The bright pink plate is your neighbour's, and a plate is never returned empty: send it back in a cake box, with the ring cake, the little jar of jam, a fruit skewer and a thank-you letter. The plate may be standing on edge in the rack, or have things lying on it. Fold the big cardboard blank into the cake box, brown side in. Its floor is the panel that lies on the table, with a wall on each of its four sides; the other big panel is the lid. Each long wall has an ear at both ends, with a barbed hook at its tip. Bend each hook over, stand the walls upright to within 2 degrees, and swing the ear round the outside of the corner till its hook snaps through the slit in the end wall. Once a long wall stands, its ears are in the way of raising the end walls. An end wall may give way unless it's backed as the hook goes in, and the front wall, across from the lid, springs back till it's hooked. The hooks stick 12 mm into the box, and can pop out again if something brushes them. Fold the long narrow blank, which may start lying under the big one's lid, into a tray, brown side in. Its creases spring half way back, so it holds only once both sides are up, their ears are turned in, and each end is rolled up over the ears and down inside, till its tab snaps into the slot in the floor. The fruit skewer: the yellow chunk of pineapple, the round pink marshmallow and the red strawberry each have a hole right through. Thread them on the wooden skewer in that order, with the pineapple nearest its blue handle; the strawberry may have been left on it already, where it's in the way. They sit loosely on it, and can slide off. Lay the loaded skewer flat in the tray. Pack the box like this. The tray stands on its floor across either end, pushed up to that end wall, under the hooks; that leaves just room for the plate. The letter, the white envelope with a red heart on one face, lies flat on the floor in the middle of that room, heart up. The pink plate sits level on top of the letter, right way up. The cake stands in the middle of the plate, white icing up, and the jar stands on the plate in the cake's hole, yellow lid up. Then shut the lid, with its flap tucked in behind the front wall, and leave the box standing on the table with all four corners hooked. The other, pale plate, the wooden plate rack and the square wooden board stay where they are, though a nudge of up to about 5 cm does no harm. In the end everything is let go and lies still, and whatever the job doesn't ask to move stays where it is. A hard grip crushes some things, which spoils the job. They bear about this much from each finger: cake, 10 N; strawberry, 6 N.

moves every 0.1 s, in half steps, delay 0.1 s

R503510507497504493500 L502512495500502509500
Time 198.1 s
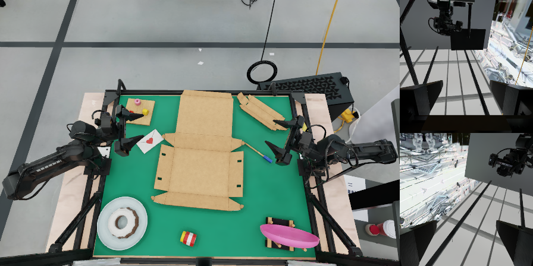C566 R558689336410479538459515410080 L447687342596476513488504599080

R506520513496508486500 L501522488500504515500
R507524516494508483500 L502528486500504520500
R507518515493508485500 L503524488501504517500
R507518515493508485492 L503526488501504517500
R507522515493508485492 L502526486502504519500
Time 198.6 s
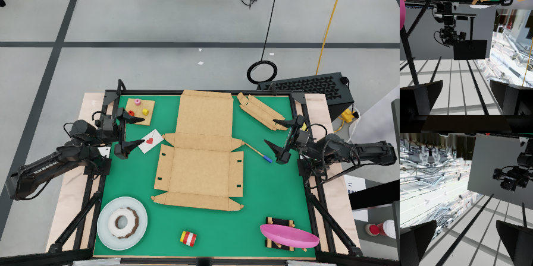C566 R560694340411492544455517412077 L448692339599489510490501600080

R507524516494510483495 L503530483500506520500
R507522515495508485500 L503524488501504517500
R507520515493508485495 L501524488501504517500
R507520516493510485495 L503526488500504520500
R507522515493510484500 L502530486500504520500
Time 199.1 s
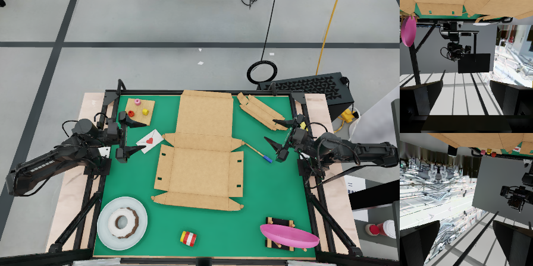C566 R561700343414507551451519415069 L448699336600506506494499600080

R507520515495508485500 L501526488499504518500
R507520515495508485500 L503526488499504518500
R507522516494508483500 L502526486500504520500
R507522515493508484500 L502528486502504519500
R507518515494510487500 L501524488501504517500
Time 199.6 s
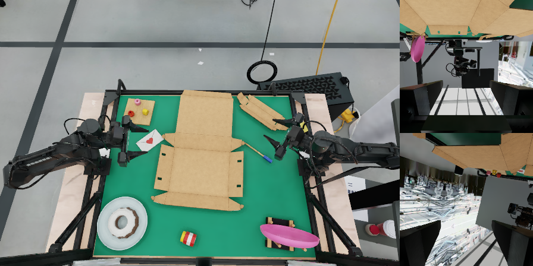C566 R563706348420522557448523418068 L449705333598522503497498600080

R506520513493508485492 L503526488499504518500
R507522516493508485492 L502526486499504518500
R508524518494510483495 L502530486500504520500
R506520513495508485500 L503526488501504517500
R507518515493508485500 L503526488501504517500
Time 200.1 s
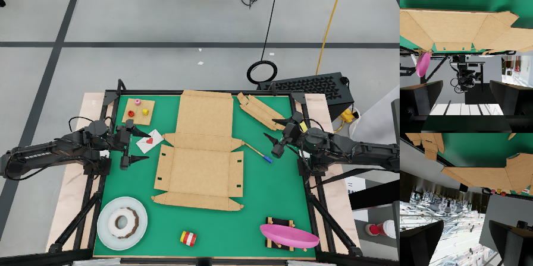C566 R565711351429535561445526421061 L449712330593536500501498600080

R507520515493508485500 L503526488500504520500
R507522515494508483500 L501530487501504522500
R506522513495508485500 L501526487501504517500
R507520516493510485492 L501526487501504517500
R507520516493510485492 L502526486500504520500
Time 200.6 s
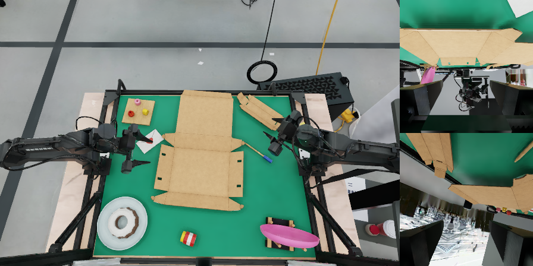C566 R567717355439547564443530423058 L450718326586550497505498600080

R507522516494510483495 L502528486500504520500
R508522512495508485500 L501526488499504518500
R508520514493508485500 L501528488499504518500
R507520516493508485500 L501526488500504520500
R507522515494508483500 L502528486500504520500
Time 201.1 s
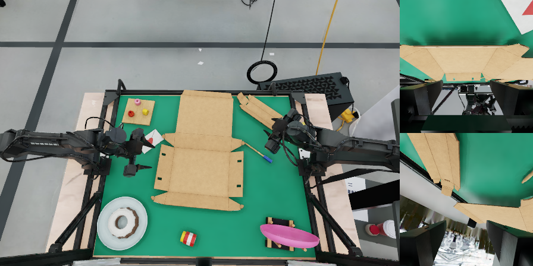C566 R569723359452559565442534426053 L450726323576565494509499600080

R506520513495508485500 L501526487501504517500
R507520515495510485492 L500516491500502509500
R507522516494510483492 L501504497
R507522516494510483495
R507518515494508487500
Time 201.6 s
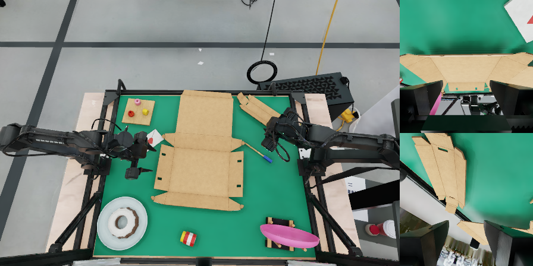C566 R571729362467569565442539429046 L450729322571570494510499600080

R507520515494508487500
R509522516494510483500
R507522516494510483500
R506518513495508485500
R505518511494506487492
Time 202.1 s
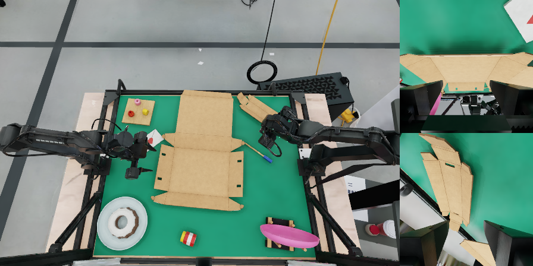C566 R573735366482575563442544431046 L450729322571571494510499600080

R503516512495506489492
R503518512497508488495
R502514510497506488500
R504512509496506491500
R501510508497504493500
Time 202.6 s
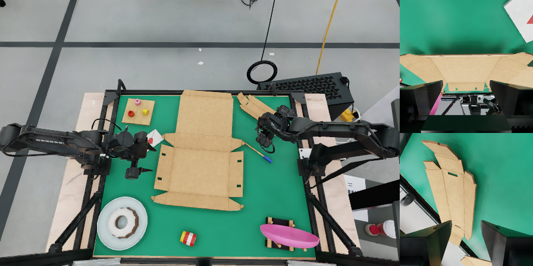C566 R574739369493579561443547433038 L450729322571571494510499600080

R499510507498504495500
R498510505
R497508503499502498500
R497508503
R497508503499502498500
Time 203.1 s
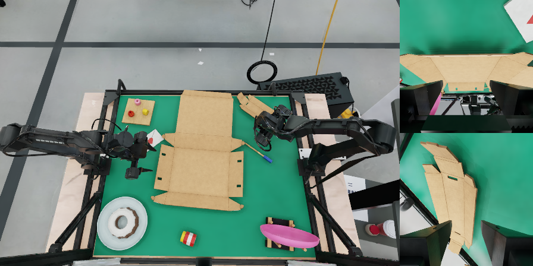C566 R574741370497580560444548433038 L450729322571571494510499600080

R498508505498502496500
R497506503
R497506503
R497508503501502497500
R497508503
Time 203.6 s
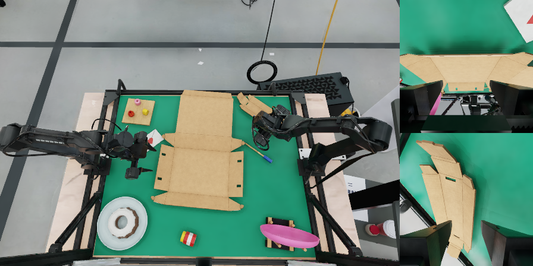C566 R573743371499581559444549433038 L450729322571571494510499600080

R498508505498502496500
R496506506
R497506503
R498504501
hold
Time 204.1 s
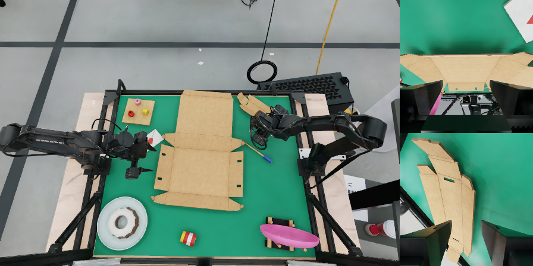C566 R573745372501581559444549434038 L450729322571571494510499600080

hold
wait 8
R500504500
R500508500
R501510502
R501508502
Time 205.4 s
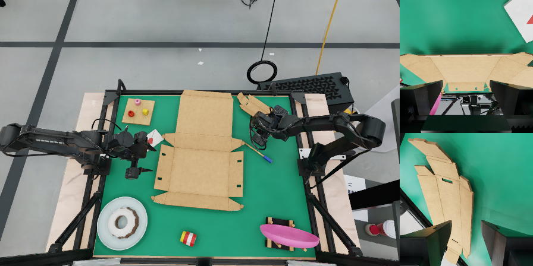C566 R573746372501581559444549434038 L450729322571571494510499600080

R500508500
R500508500
R500508500
R498508501
R500508500
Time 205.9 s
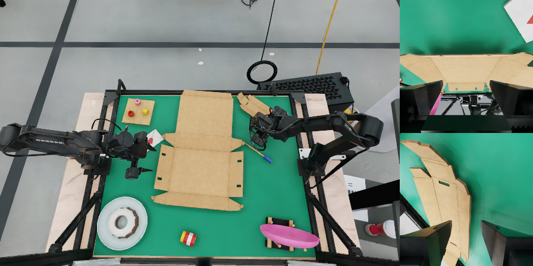C566 R573748372501581559444549434038 L450729322571571494510499600080

R500508500
R500508500
R502508499
R502510499
R500500500
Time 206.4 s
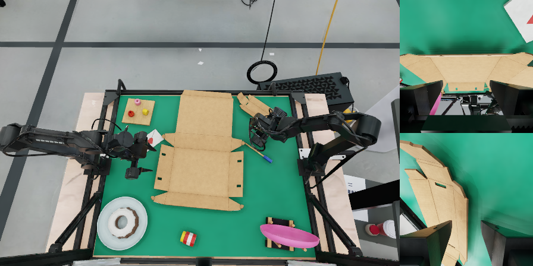C566 R573749372501580559443549434037 L450729322571571494510499600080

R500500500
hold
R500500500
R502498499
hold
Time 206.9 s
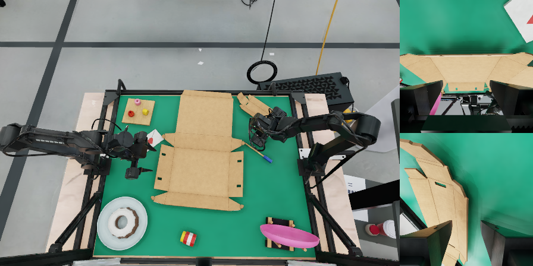C566 R573749372501581559443549434037 L450729322571571494510499600080

R505500506
R508502512
R508502512501502497500
R507504510501502497486
R509506509499500498486
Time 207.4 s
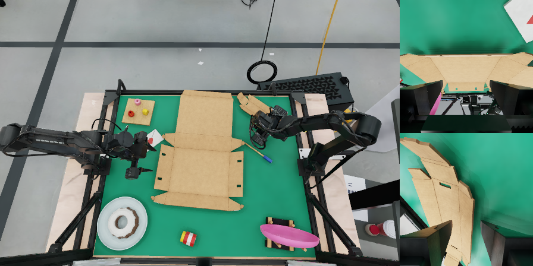C566 R574750374502581559444550434032 L450729322571571494510499600080

R513506510499500498491
R507502506
R503504503501500502488
R503508501500500500488
R499506498500500500487
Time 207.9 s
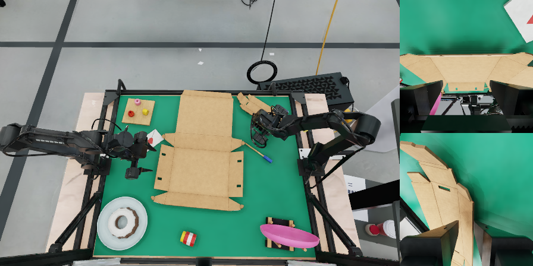C566 R575751375502581559443550434013 L450729322571571494510499600080

R496504495500500500493
R498504495500500500495
R499490498500500500489
R503478501498500501490
R501482502498500501491
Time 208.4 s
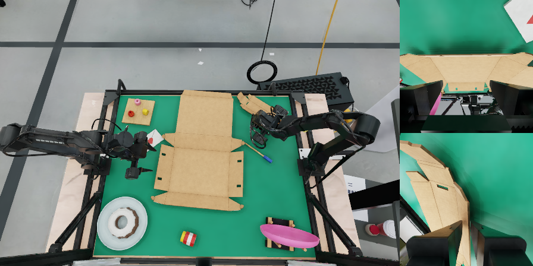C566 R575749375502580560444550434005 L450729322571571494510499600080

R500494500500500500495
hold
hold
hold
hold
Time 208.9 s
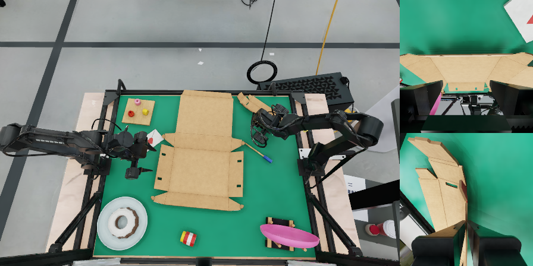C566 R575748375502580559444550434002 L450729322571571494510499600080

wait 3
R509486500496500495498
R520470500491500491498
R531456501486500484498
R539452500481500478498
R522420501490500487498
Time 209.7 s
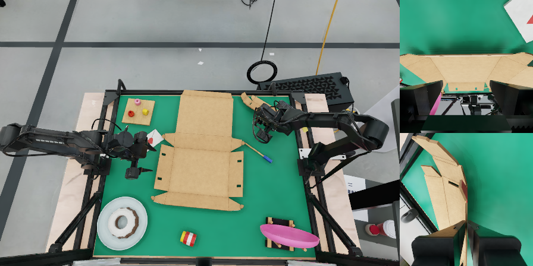C566 R581741375510585551449549429002 L450729322571571494510499600080

R507392501
R490404491501494502498
R479428483502490504498
R476464480501490502498
R476486480501494502498
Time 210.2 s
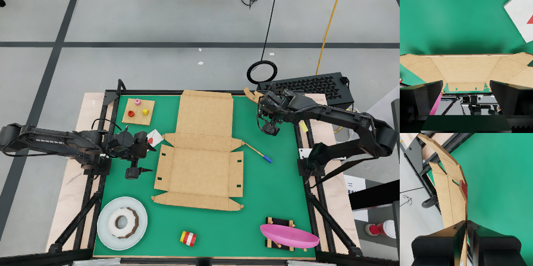C566 R578722372508586551453548426002 L450729322571571494510499600080

R478498481501496502498
R476498480501496502498
R486498489
R486500489503496501498
R483502486
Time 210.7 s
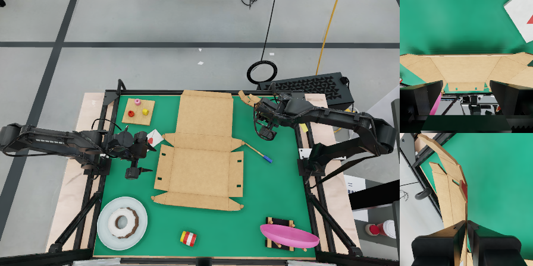C566 R574722369506586551455548425002 L450729322571571494510499600080

R476502480501494502498
R477502482501496502498
R478500481501494502498
R476500480501494502498
R477500482
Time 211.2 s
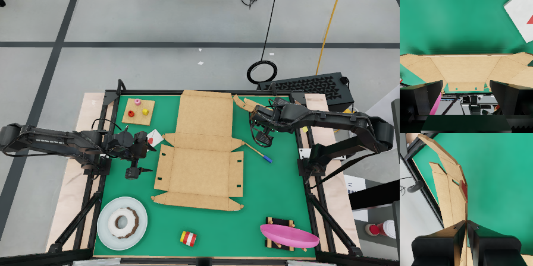C566 R568723363503585552458548423002 L450729322571571494510499600080

R477502482501496502498
R478502481501496502498
R478502479501494502498
R477500482502496504498
R478502481503496501498
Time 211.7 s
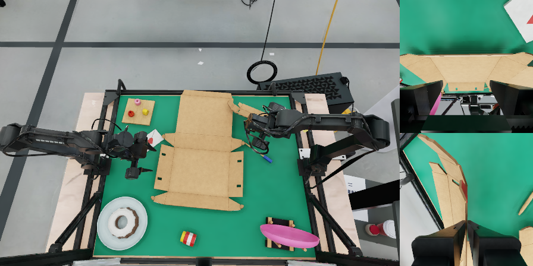C566 R563724358500585552461548421002 L450729322571571494510499600080

R477502482503496501498
R476502480501494502498
R476500480501494502498
R477500482
R478502481501496502498
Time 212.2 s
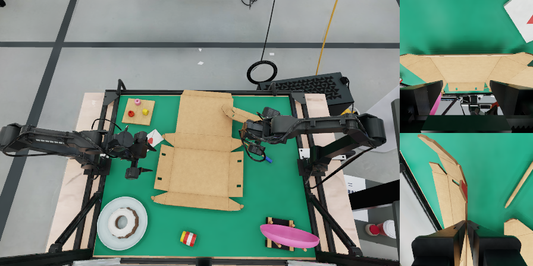C566 R557725353497585553464548420002 L450729322571571494510499600080

R478502481501496502498
R476502480501494502498
R474500481502494504498
R477500482
R478502479501496502498
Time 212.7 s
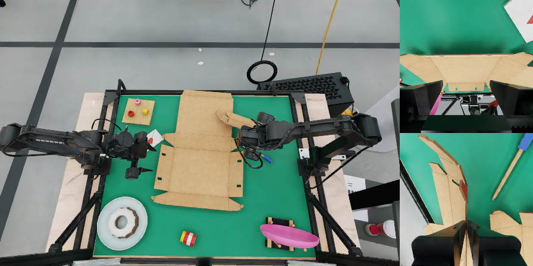C566 R552726349494584553467548419002 L450729322571571494510499600080

R476502480501494502498
R477500482
R477500482501496502498
R476500480501496502498
R478502479501494502498
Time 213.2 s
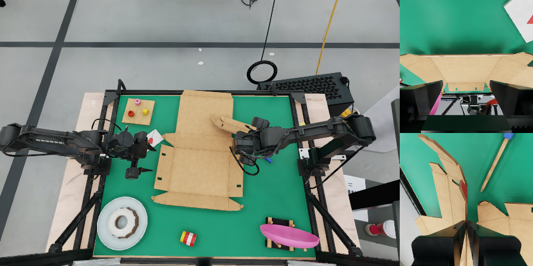C566 R546727344491584553470548418002 L450729322571571494510499600080

R476500480502494504498
R477500482
R476502480501496502498
R476502480501494502498
R477500482501494502498
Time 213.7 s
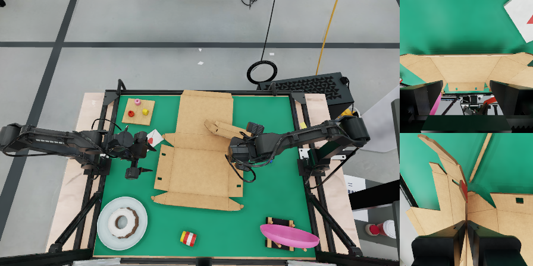C566 R541728339488584553473548417002 L450729322571571494510499600080

R477500482501494502498
R476500480
R478502479501496502498
R478502479501494502498
R478502479501494502498
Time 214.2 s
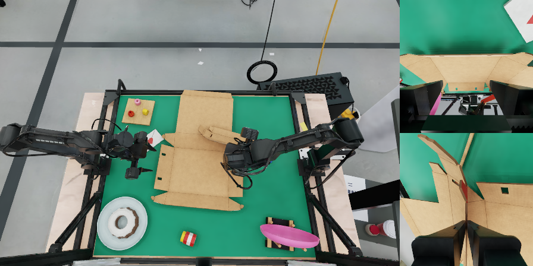C566 R536729334485584553476549416002 L450729322571571494510499600080

R474500481502496504498
R476500480501496502498
R476500480501496502498
R478500481501494502498
R478502479501494502498
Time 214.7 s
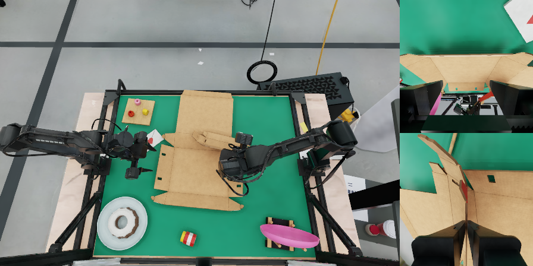C566 R530729329481583552479549415002 L450729322571571494510499600080

R476502480
R476502480501496502498
R476500480502494504498
R477500482501494502498
R476500480501496502498
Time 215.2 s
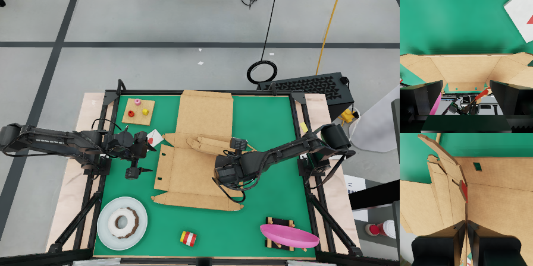C566 R524730324478583552482549415002 L450729322571571494510499600080

R477500482501496502498
R478502479501496502498
R478502479501494502498
R478502479501494502498
R478502479501494502498
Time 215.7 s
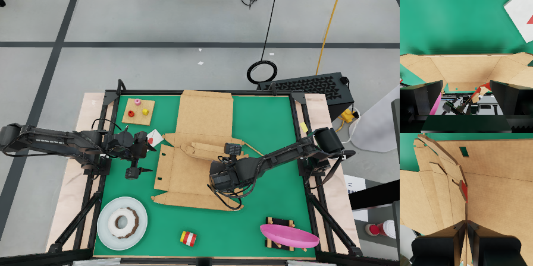C566 R519731319475582551485549414002 L450729322571571494510499600080

R476500480
R476500480501496502498
R476502480501494502498
R477502482502494504498
R479506483
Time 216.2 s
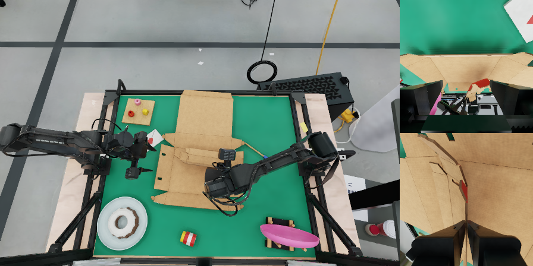C566 R513733314472582550489549414002 L450729322571571494510499600080

R480512485501496502498
R479516483501494502498
R479516483501494502498
R489510490
R494514496
